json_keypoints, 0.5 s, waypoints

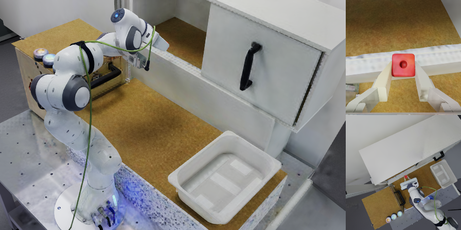R 530 161 517, 74 -7 -67, -10 -99 -1, 34. Camera -610 -876 1437, 58 48 -66, 68 -73 6
{"arm": {"points": [441.3, 170.0, 597.6, 533.0, 188.4, 517.6, 527.4, 134.4, 517.3]}}

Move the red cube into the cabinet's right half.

{"arm": {"points": [390.7, -38.7, 630.5, 485.9, -32.5, 557.0, 485.1, -52.5, 557.0]}}
